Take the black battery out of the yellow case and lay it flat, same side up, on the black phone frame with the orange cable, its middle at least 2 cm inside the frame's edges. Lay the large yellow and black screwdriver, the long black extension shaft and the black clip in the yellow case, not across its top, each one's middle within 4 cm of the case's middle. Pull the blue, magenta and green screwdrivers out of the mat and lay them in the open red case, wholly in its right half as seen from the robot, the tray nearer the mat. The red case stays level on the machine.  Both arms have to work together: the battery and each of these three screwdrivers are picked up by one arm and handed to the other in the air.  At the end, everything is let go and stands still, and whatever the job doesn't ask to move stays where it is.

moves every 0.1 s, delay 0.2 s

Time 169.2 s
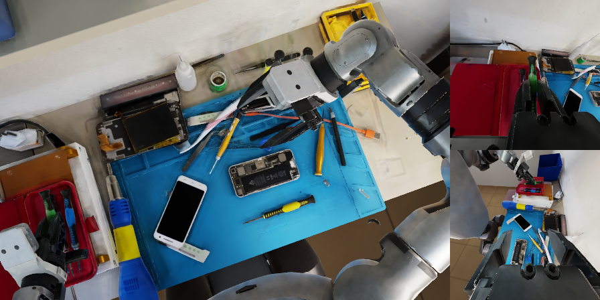C580 R510657287429557458451504587059e571628269 L435685258490560580595482525012e446664181

R500498501 L491500498498497500490
R500498501 L492499498498497500490
L492499498499497500490
R500499500 L492499498499498500490
R501499500 L491499498499497500490
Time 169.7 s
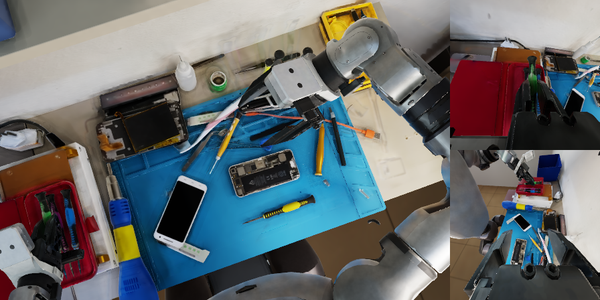C580 R510656287429557459452503587059e571627269 L433686258489562578594482528012e445663181

L491500498498497500490
R501499501 L491499498498497500490
L492499498
R501499501 L492499498499498500490
L493499499
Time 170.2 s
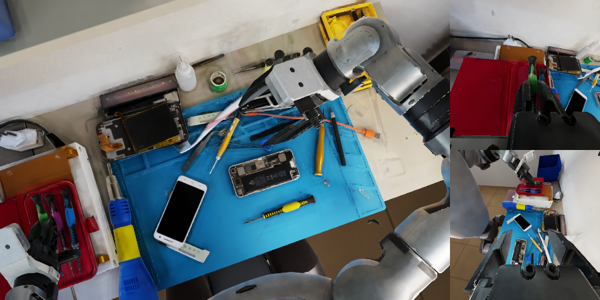C580 R510656287429557459452503587059e571627269 L431687257487564576593482531012e445663182

L493498499
L494498499
L495497500
L495497500
L495497499
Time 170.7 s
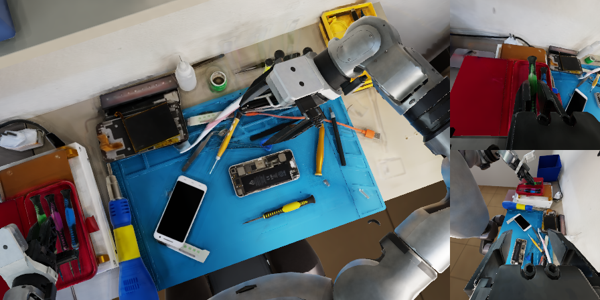C580 R510656287429557458451503587059e571627269 L431688257488564575593481532012e445663182

L496498500
L497499500
hold
hold
hold
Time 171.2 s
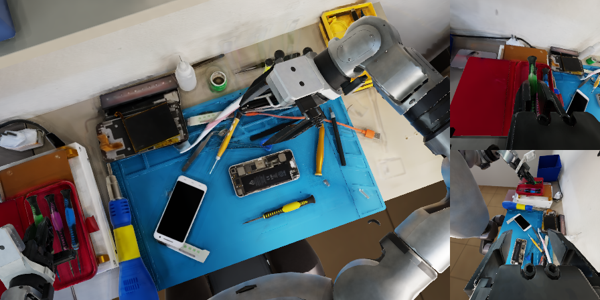C580 R510656287429557458451503587059e571627269 L430687256486564575593482532012e444662182

hold
L499503500497500500490
L498507499495500499490
L499512499494500498490
L501516498495500497490
L502514499497500498490
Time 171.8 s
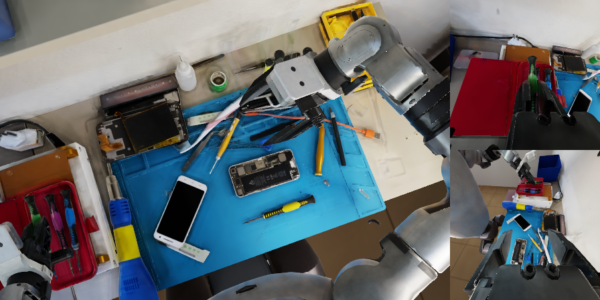C580 R510656287429557458451503587059e571627269 L429688256486567573593483533012e444661182

L501512499
L500509500
L500508501
L500505501
L501503500
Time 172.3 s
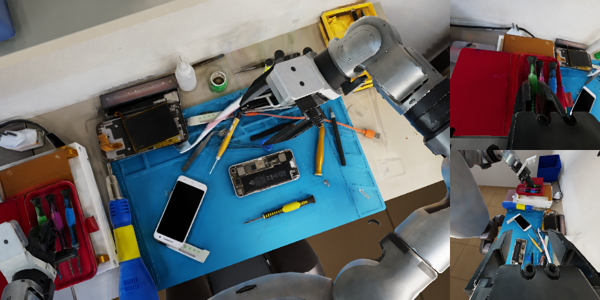C580 R510656287429557458451503587059e571627269 L429693256488570571593483533012e444662183

L501501500500500500514
L501501500500500500507
hold
hold
hold
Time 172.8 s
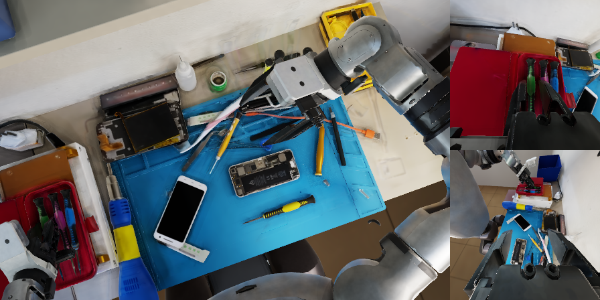C580 R510656287429557458451503587059e571627269 L429694256488570571593483533019e444663183

hold
hold
L500495500
L500489500
L501488500
